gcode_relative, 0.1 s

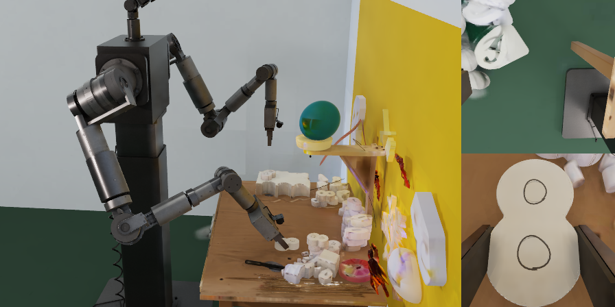R 526 -289 38, 61 14 -78, 23 -97 0, 42. L 456 410 141, 1 -4 -100, -2 -100 4, 80. Camera 522 -1838 896, -10 93 -34, 99 10 0

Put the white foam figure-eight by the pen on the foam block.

T1 G91 G1 X0.7 Y0.8 Z2.9 A0.1 B-0.2 C0.0 S36.4
